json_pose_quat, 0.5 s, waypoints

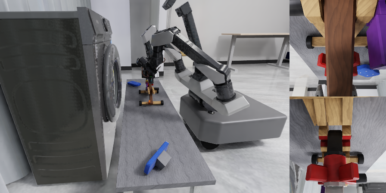R 260 -151 439, 5 87 -49, -100 6 1, 37. L 268 -103 459, -7 -84 -53, 100 -8 0, 19. Camera 451 1023 770, -12 -92 -37, -99 13 -1
{"right": {"position": [0.260, -0.151, 0.439], "rotation": [0.365, -0.591, 0.631, 0.346], "gripper": 0.037}, "left": {"position": [0.268, -0.103, 0.459], "rotation": [0.326, 0.645, 0.593, -0.355], "gripper": 0.019}}

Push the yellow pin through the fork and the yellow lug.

{"right": {"position": [0.314, -0.304, 0.389], "rotation": [0.287, -0.737, 0.598, 0.131], "gripper": 0.033}, "left": {"position": [0.268, -0.103, 0.460], "gripper": 0.000}}
